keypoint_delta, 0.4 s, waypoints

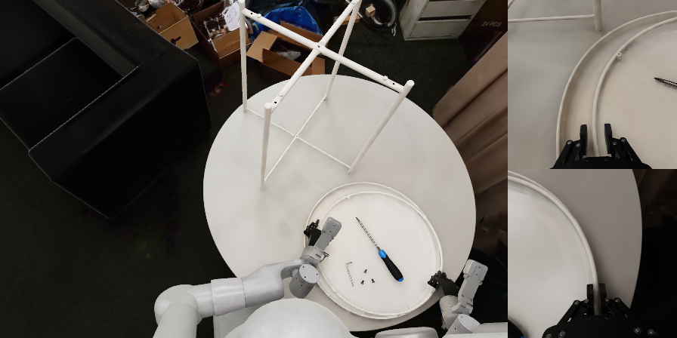R 584 1057 88, 33 72 61, 91 -6 -42, 6. L 228 1088 254, 35 56 75, 88 7 -46, 22. Camera 1113, 0 92 39, 100 0 0

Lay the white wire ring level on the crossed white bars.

R501499501506498499494499505 L500508500497499502505500498
